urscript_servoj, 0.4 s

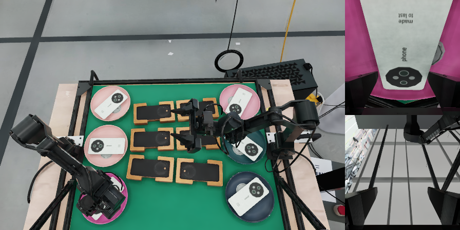R joints -4 101 41 84 -4 1, 19 0 304, 0 91 41, -100 0 -1, 80. L joints -39 96 47 -42 25 90, -214 315 24, -31 28 -91, -64 -77 -2, 80. Camera -274 -6 989, 42 1 -91, -1 -100 -2
servoj([-0.0683, 1.7589, 0.7142, 1.4597, -0.0636, 0.0259]) # right
rq_move(0) # right
servoj([-0.6797, 1.6774, 0.8273, -0.7369, 0.4298, 1.5749]) # left
rq_move(0) # left

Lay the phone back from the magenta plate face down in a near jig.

servoj([-0.6804, 1.6941, 0.8153, -0.7104, 0.4283, 1.5740]) # left
